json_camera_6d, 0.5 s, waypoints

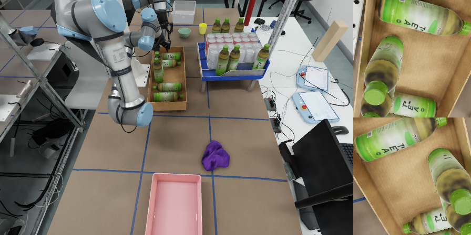R -87 -450 1194, 17 19 97, -94 -27 22, 55. L -82 -545 1261, 13 86 49, 97 -22 13, 57. Camera 1015, -3 -58 -81
{"right": {"position": [-0.087, -0.450, 1.194], "rotation": [-0.307, 0.942, -0.133, -0.936, -0.274, 0.221], "gripper": 0.055}, "left": {"position": [-0.082, -0.545, 1.261], "rotation": [-0.221, -0.458, 0.861, 0.967, -0.219, 0.132], "gripper": 0.057}}

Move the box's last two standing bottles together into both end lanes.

{"right": {"position": [-0.147, -0.453, 1.217], "rotation": [-0.160, 0.978, -0.138, -0.981, -0.142, 0.133], "gripper": 0.056}, "left": {"position": [-0.147, -0.512, 1.259], "rotation": [-0.063, -0.460, 0.885, 0.996, -0.082, 0.028], "gripper": 0.056}}
